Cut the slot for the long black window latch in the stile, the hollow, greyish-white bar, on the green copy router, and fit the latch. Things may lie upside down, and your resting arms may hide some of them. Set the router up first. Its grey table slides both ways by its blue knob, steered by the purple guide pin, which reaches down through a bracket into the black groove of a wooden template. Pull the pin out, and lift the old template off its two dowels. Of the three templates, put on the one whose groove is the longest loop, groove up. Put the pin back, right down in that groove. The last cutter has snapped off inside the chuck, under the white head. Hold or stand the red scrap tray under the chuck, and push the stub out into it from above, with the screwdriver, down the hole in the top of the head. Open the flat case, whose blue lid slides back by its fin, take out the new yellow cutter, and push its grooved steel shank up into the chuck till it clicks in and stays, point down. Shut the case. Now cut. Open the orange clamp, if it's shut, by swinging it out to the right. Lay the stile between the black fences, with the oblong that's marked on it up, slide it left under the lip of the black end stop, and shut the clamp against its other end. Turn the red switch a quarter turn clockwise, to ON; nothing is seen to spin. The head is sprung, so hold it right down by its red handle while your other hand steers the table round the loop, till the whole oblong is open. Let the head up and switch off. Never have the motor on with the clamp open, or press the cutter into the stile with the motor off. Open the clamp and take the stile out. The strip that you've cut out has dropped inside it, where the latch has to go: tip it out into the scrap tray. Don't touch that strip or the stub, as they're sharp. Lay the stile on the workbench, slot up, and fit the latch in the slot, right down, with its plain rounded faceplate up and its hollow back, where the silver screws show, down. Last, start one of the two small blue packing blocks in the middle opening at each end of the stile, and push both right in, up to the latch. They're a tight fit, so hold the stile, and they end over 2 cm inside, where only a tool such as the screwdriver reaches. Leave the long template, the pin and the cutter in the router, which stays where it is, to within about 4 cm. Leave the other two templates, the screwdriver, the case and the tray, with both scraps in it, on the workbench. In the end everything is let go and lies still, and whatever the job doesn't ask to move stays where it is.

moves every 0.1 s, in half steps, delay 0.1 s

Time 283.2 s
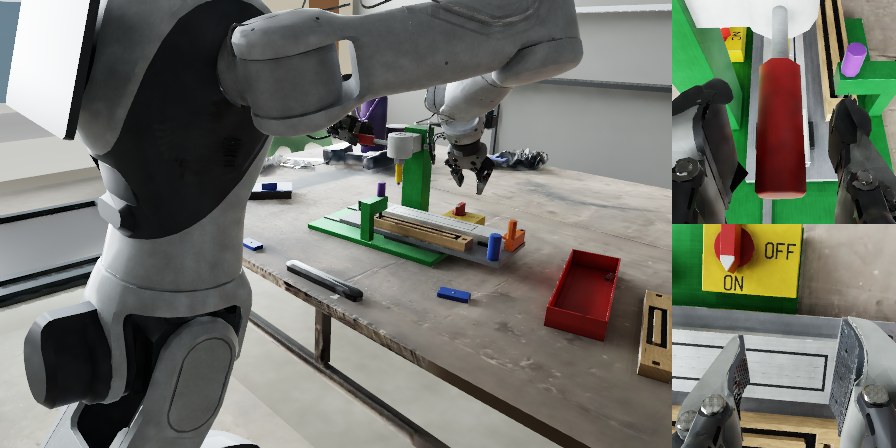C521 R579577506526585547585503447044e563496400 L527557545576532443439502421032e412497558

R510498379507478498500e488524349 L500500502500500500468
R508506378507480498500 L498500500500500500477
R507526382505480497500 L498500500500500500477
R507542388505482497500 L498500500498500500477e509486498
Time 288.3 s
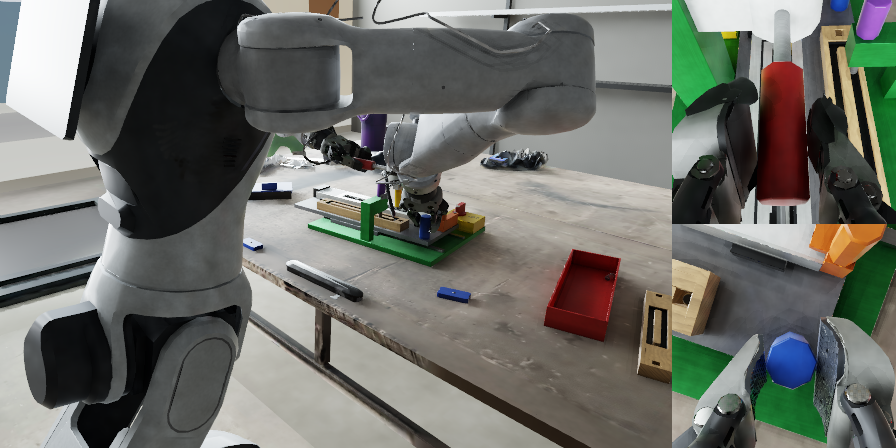C521 R550595502519580556594502466026e565509397 L528572545577530443440502420024e420503557

R468498529e499520531 L498512500
R476498523 L498512500
R486498513 L498512500
R494498507 L498512500
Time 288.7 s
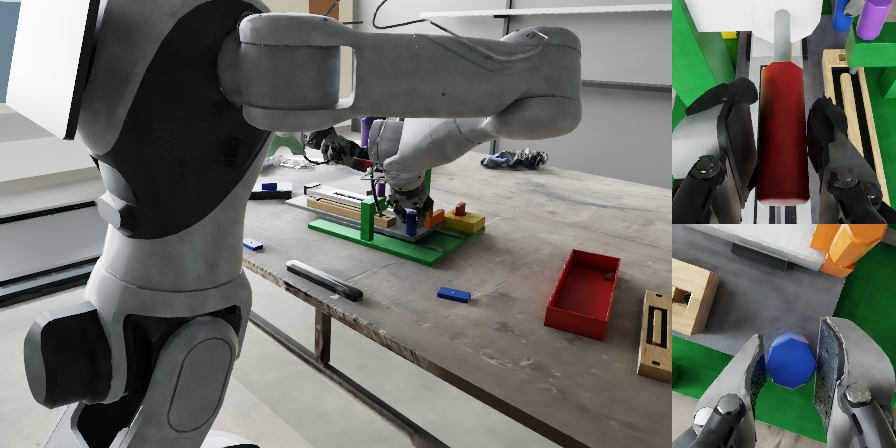C521 R546595505519581556594502466026e565511402 L528572545577530443440502420024e420503557

R493498504 L498512500
R493498504 L498512500
R493498504 L498512500
R493498504 L498512500
R493498504 L498512500
R493498504 L498512500
R493498504 L498512500
R493498504 L498512500
R488498499 L498512500
R483498494 L498512500
R480498489 L498512500
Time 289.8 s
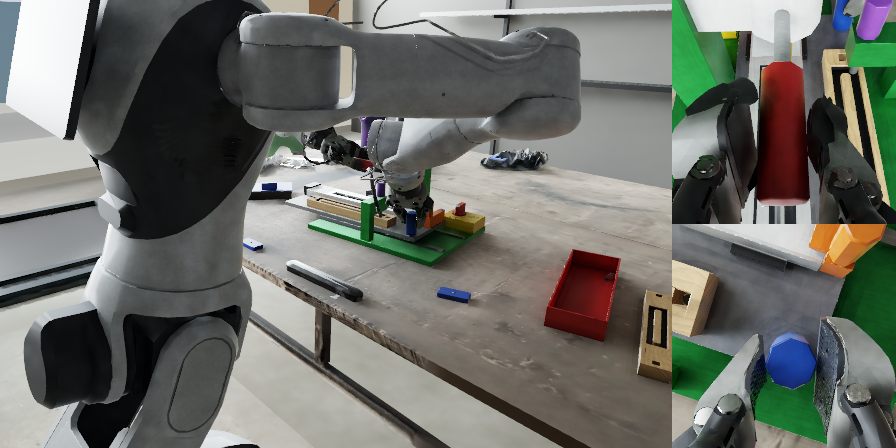C521 R545595505519581556594502466026e565511402 L528572545577530443440502420024e420503557

R479498486 L498512500
R479498486 L498512500
R480500489 L498512500
R502500484 L498512500
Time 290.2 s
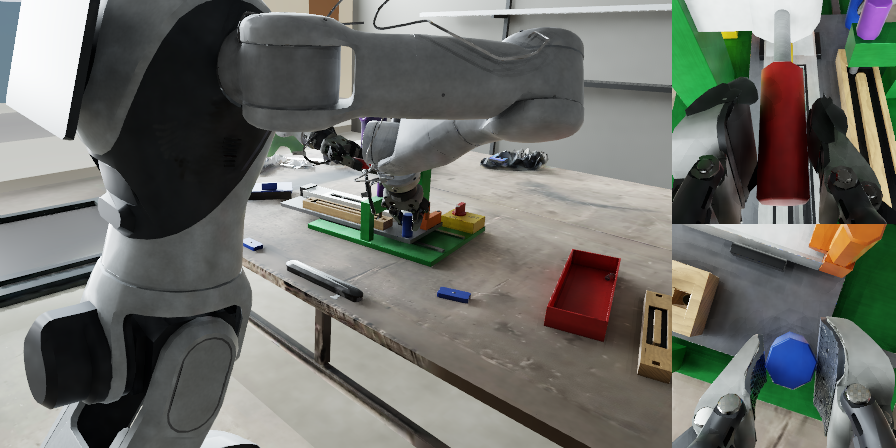C521 R543595502519581556594502466026e565511399 L528572545577530443440502420024e420503557

R521498481 L498512500
R539500468 L498512500
R547500460 L498512500
R552500457 L498512500
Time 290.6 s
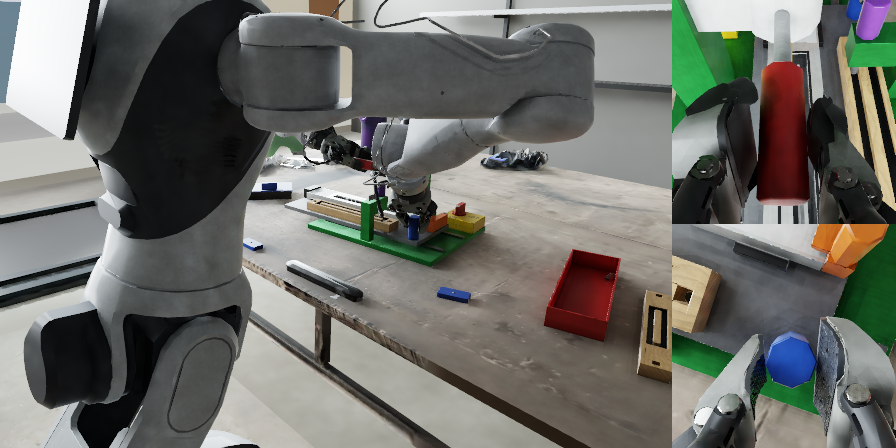C521 R547595498517580557595503467026e565510394 L528572545577530443440502420024e420503557

R552500457 L498512500
R552500457 L498512500
R552500457 L498512500
R554500456 L498512500
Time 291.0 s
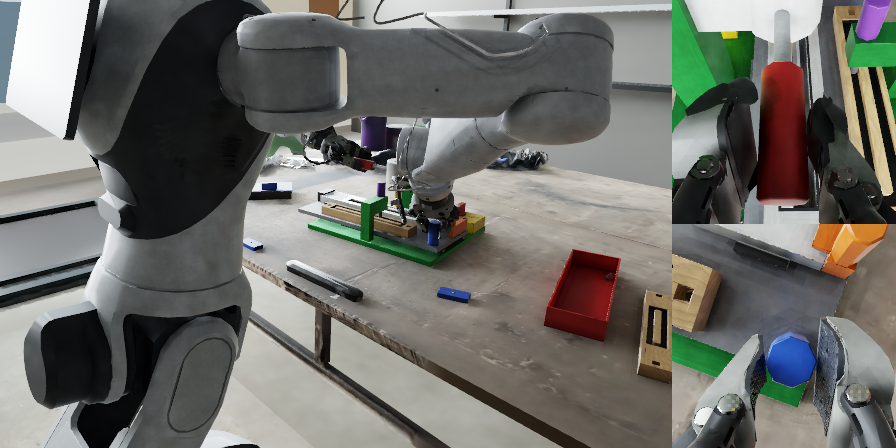C521 R556595490517580557595503468026e564508383 L528572545577530443440502420024e420503557

R554500456 L498512500
R554500456e482510448 L498512500
R556500456e482512450 L498512500
R554502456 L498512500
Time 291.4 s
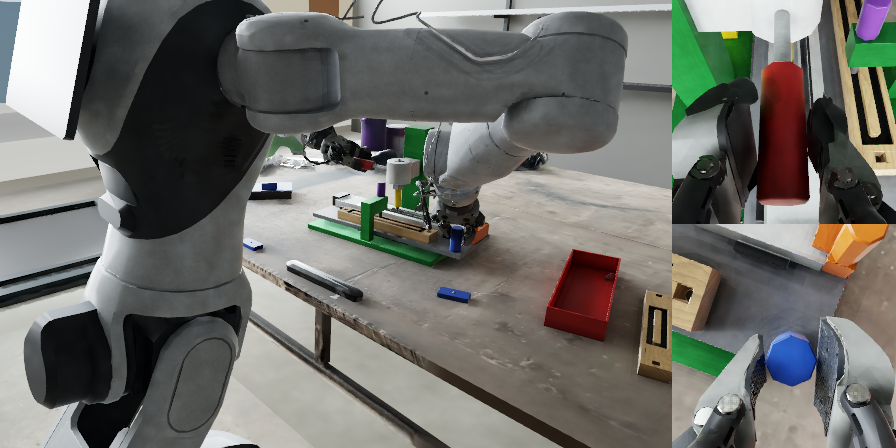C521 R567595481517580557595503468026e560508372 L528572545577530443440502420024e420503557

R554502456 L498512500
R552502457 L498512500
R549502461 L498512500
R539502468 L498512500
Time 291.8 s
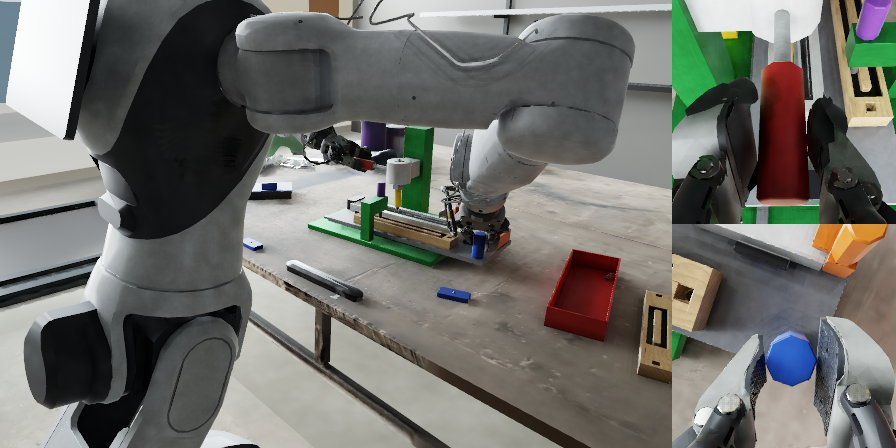C521 R575595474517580557595503468026e558509365 L528572545577530443440502420024e420503557

R532502473 L498512500
R518502484 L498512500
R511502490 L498512500
R511502499 L498512500
